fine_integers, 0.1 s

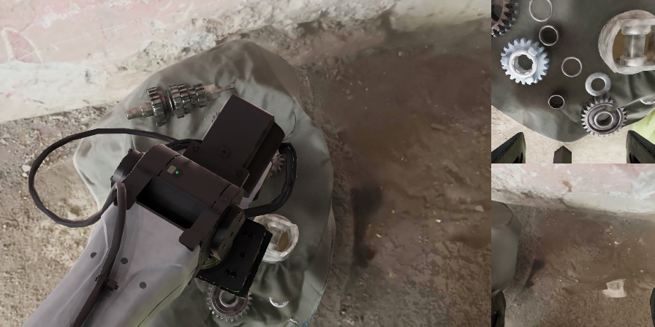R 280 -353 304, 49 0 -87, 1 -100 1, 98. L 219 56 85, 3 -4 -100, -67 -74 0, 67. Camera 92 60 764, 29 -10 -95, -33 -95 0
27996,-35258,30397,30351,100,7968,9811,21862,5624,8503,29084,-11258,691,6705

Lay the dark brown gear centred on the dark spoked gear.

27982,-35251,30401,30353,100,7966,9820,18374,4424,6788,28591,-10855,1646,6604
